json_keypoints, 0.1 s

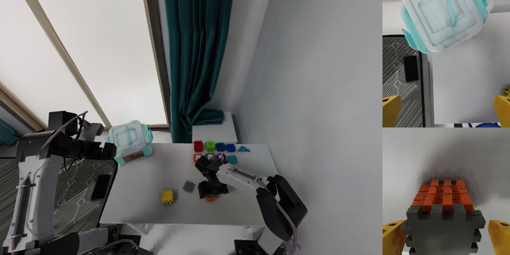R 219 -115 48, -3 -2 -100, 22 -97 1, 78. L 274 352 320, 49 0 -87, -2 -100 -2, 94. Camera -56 -26 840, 67 3 -75, 4 -100 -1
{"right": {"points": [223.1, -113.1, 167.6, 208.2, -67.3, 47.2, 230.2, -163.2, 48.2]}, "left": {"points": [214.7, 351.5, 424.7, 272.4, 295.1, 319.2, 274.7, 409.0, 321.0]}}

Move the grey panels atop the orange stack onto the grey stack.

{"right": {"points": [225.3, -110.6, 183.0, 214.6, -61.0, 63.3, 235.2, -158.7, 62.6]}, "left": {"points": [214.7, 351.5, 424.8, 272.5, 295.0, 319.3, 274.7, 409.0, 321.2]}}
